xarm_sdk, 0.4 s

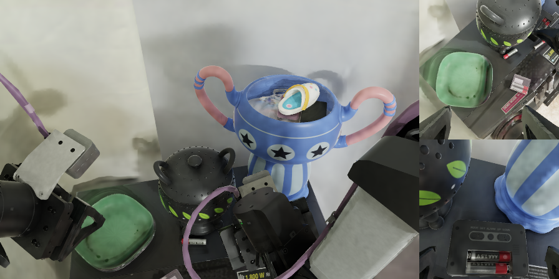R 303 -53 65, 77 6 -64, 23 -96 18, 89. L 246 198 224, 45 -40 -80, -64 -77 2, 58. Camera -38 38 652, 67 -2 -74, -7 -100 -3
right.set_servo_cartesian([303.2, -52.7, 65.0, 164.7, -48.4, 24.8])
right.set_gripper_position(844)
left.set_servo_cartesian([246.4, 197.9, 224.0, 178.7, -37.2, -39.1])
left.set_gripper_position(548)

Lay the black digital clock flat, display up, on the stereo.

right.set_servo_cartesian([305.2, -50.8, 69.7, 165.0, -49.5, 24.8])
right.set_gripper_position(848)
left.set_servo_cartesian([246.2, 197.8, 224.1, 178.6, -37.2, -39.0])
left.set_gripper_position(547)
